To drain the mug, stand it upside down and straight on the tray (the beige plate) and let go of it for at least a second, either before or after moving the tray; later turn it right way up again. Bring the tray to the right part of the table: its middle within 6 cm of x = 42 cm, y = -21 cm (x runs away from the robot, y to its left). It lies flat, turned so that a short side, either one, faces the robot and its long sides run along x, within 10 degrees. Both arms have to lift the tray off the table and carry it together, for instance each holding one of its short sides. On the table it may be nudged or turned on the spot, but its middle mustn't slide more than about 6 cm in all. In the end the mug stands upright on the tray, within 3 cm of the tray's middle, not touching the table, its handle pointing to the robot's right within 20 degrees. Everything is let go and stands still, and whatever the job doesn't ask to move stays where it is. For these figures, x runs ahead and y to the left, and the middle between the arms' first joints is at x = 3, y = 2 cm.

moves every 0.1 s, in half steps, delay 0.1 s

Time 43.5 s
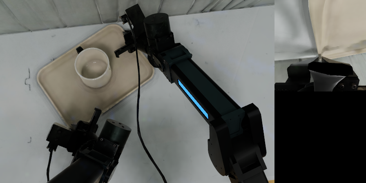C574 R492688347444559557421481442007 L456687274442565549458528413010

R503510496498502500493 L504510501496504497491
R503510496 L504510501
R501510496 L506510501
R501510496 L506510501
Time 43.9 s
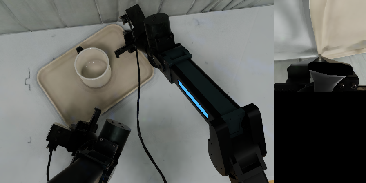C574 R492688348443559558421481442007 L456687274442565549458528414010

R501508496 L506510499
R501508496 L506508499
R501508494 L506508499
R501506494 L506508499
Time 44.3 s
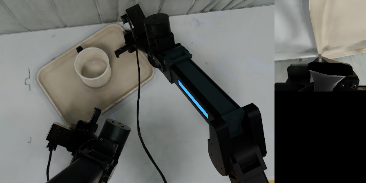C574 R492688348444559558421481442007 L456687274442565549458527414010

R501508496 L506508499
R501506496 L506508499
R499506496 L506508499
R501504496 L506508499
R500504498 L506508499
R498504498 L506508499
R500504498 L506508499
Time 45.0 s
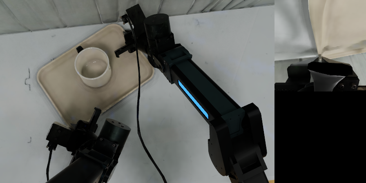C574 R493688348444559558421481442007 L456687274442565549457527414010

R500504498 L506508499
R500504498 L506508499
R500504498 L506508499
R500504498 L506508499
L506508499
L506508499
R502494498 L506500499
R505486497 L506492499
R511472494498504500493 L506476499499506496491
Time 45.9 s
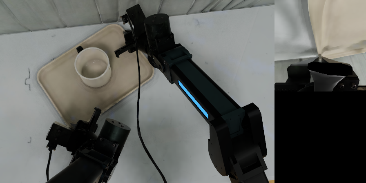C574 R493688347444559558420481443007 L456687274442566549457527414010

R517456492500506500493 L506460503501508496491
R530446490502512500493 L507450509502514498491
R540438490506518503493 L504446515506518501491
R546432489511522506493 L505448521512522504491
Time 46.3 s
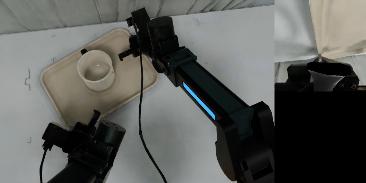C574 R500687341452566558415481451007 L457684271450571549451522416010

R550428489515524508493 L504448527516524504491
R527428508519514511493 L506456531516514502492
R525430508521516511493 L507460535516516500494
R535432499523520509493 L507464535518520501494
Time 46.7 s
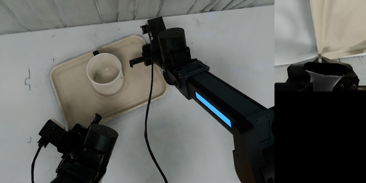C574 R511686334462568563408482464007 L457681272457572555438521424006

R537432497523520509493 L507464535518520499494
R537432497523522511493 L510462542518522499494
R541434494523524509493 L512462544518524499494
R539434498523524509493 L512464542518522499494
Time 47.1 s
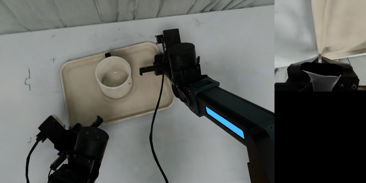C574 R522685326475568568403484481007 L458681274468572561426521436006

R537436495523524509493 L516464545519522497494
R542438490523526509493 L517462547517526496494
R537438493523524509493 L518462545517524496494
R538438491523526507493 L521462548517524496494
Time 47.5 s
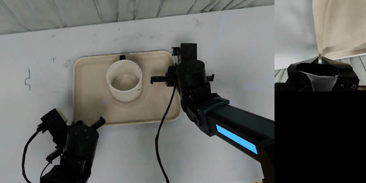C574 R532685317488568572401485498007 L460681277480573566416522450006

R540440488523528507493 L523464550517526496494
R536442489521526507493 L523464548517526496494
R536442489521528507493 L527464552517526494494
R539444483521530505493 L532464555517528494494
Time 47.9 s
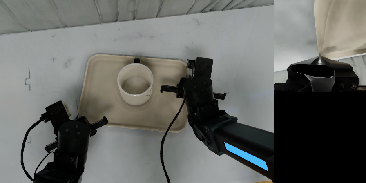C574 R540684309500567574402486513007 L463681281491573568410523464006

R534446487523528505493 L531464551515526496494
R533448485521530505493 L533464551515528496494
R535450479521532505493 L538464556515530494494
R533452483519530505493 L537466550515526494494
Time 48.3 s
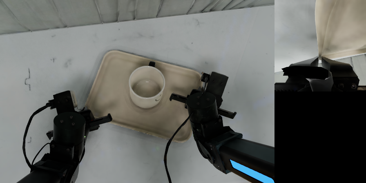C574 R550683298517566574407487533007 L468681287508572569404525484006

R531456480519530505493 L543468549513528494494
R534458473519534505493 L549468554513532494494
R527460480519530505493 L544468547511526494494
R526462477518532505493 L548468547511528494494
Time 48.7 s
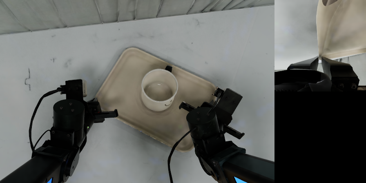C574 R557682288531564570414487550007 L475681293521572567403526503006

R531464468518536505493 L557468551511534494494
R523464479518530505493 L550468544511528494494
R522468475516532504493 L556470543509530495494
R527468466516538502493 L570470549509536495494
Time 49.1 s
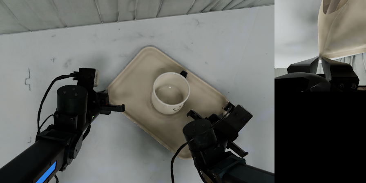C574 R561681280543563565423487563007 L481680298533571562406527519006

R521470479516530502493 L557472539509526493494
R519472479516530502493 L560474533507526493495
R520472471514536502493 L571472541507532493495
R517472478516532500493 L563470536509528493495
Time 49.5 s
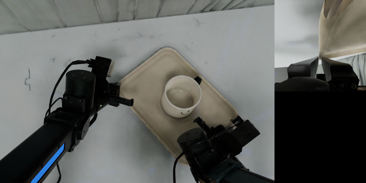C574 R566681270556562554439488578007 L492681305546571553412528539006

R515474478516532500493 L568470532507528493495
R516476474516536500493 L578472536507532495494
R515474480514532500494 L573472529505528493495
R513478480514530500493 L573476523505528495495
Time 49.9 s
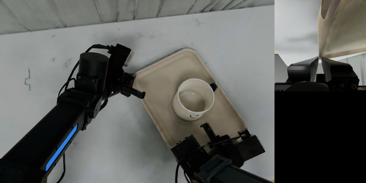C574 R569680262566562543455487588007 L503680310555570545421528554006

R511480477514532500494 L581476526505532493495
R511482481514528500494 L572478521503528494495
R508492485512526500494 L566488516501526494495
R506500489512526500494 L564496516501526494495
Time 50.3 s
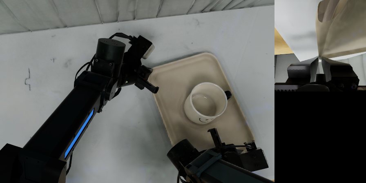C574 R571680255573561531472486595007 L514680314563570535432528567006

R506506489512524500494 L563504513501524494495
R505508493510520499494 L557504508501520494495
R504502503510512499494 L540496506501512494495
R501500508510508499494 L530496504501510494494
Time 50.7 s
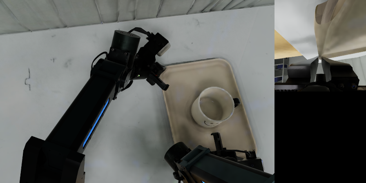C574 R572684251577559522484485598007 L523684316567569527441529575006

R499502508508508501494 L526500502501508496494
R499500508508506501494 L520500499501506496495
R499500508506502501494 L515502496
R499502510 L511506496
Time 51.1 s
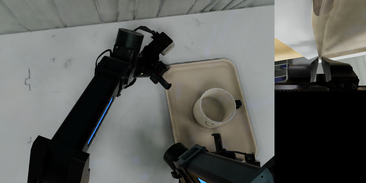C574 R572686250579558521487483598007 L525685317569568525444529578006

R498504512 L509510495
R497506510 L507512495
R497504510503500505494 L507510495
R495502509503502507494 L507510497
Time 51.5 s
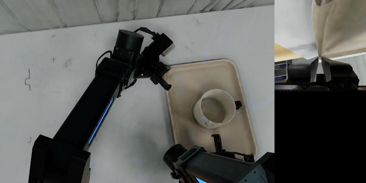C574 R573687250579557522486483597007 L526687317570567525445529578006

R494502511503502507494 L505510497
R494502511503502505514 L505508495496498501514
R494500511503500505507 L505508495496498501508
R495500509503500505500 L505508497
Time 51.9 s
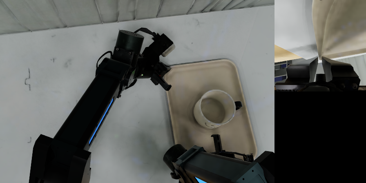C574 R573688250579557521486483598016 L526688316571567523446530578015

R494496511505502505500
R494496513505502507500
R497498510
R499498506
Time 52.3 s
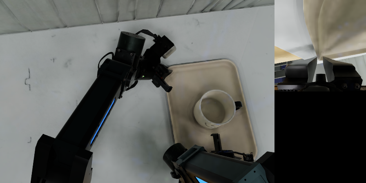C574 R572688251578559521487482597014 L527688316570567523445530578014

R499494504502500500512 L500494502500498502512
R499488504502500500512 L498492502500498502512
R502490502500500498507 L498492502500498500507
R502494500 L500492502
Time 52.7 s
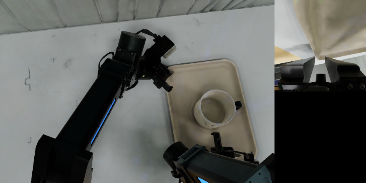C574 R572687251578559522487481597025 L526688316570568523445531577025

R502496498 L499492504
R504498499 L499492504
R504498499 L499492504
R502498498 L499492504
L500492502
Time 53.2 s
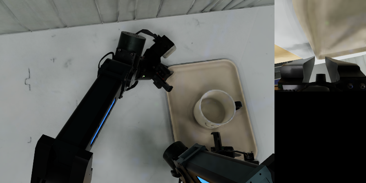C574 R572687251578559521487482597025 L527688316570567524444531577025

L500496502
hold
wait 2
R490490499 L492490497
R481480495 L483480493
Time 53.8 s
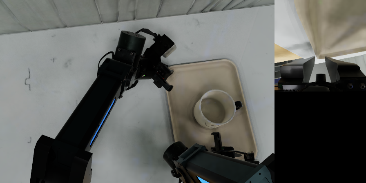C574 R571686251578558522487482597025 L526687316570568524444531577025

R486464484500500502519 L463458489502500500520
R494454475500502502519 L444444484502502500520
R515446464498502502510 L427430477502502498511
R532442458 L420426470
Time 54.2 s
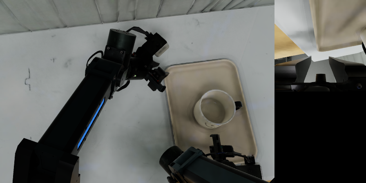C574 R570679249578558523486480597043 L519679313569568524443530577044

R534450463 L432438470
R526462472 L447450474
R515482482 L473478480
R505494493 L494494487
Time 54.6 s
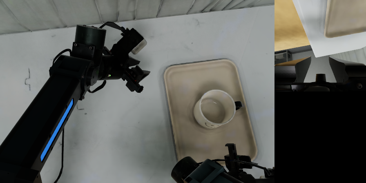C574 R575670243578558523486480597044 L506667310569567526443530577044

L501502492
L503500492
L503500492
L503500494
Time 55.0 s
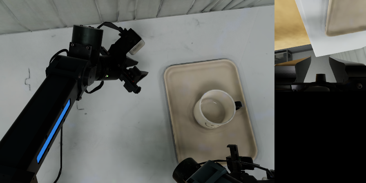C574 R576669242578558522486481597044 L505667309570567525443530577044

L503498496
hold
hold
hold
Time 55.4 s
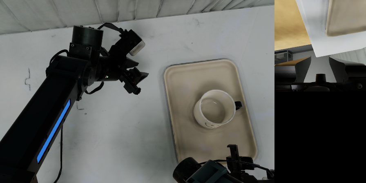C574 R576669242578559522487481597044 L506667309570567524444531577044

hold
hold
hold
hold
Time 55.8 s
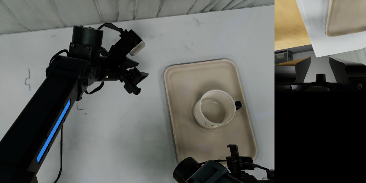C574 R576669242578559522487481597044 L506667308570567524444531577044

hold
hold
hold
hold
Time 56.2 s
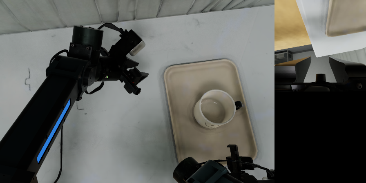C574 R576669242578559522487481597044 L506667308570567524444531577044

hold
hold
hold
hold
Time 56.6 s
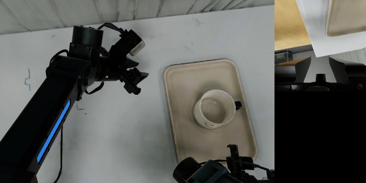C574 R576669242578559522487481597044 L506667308570567524444531577044

done
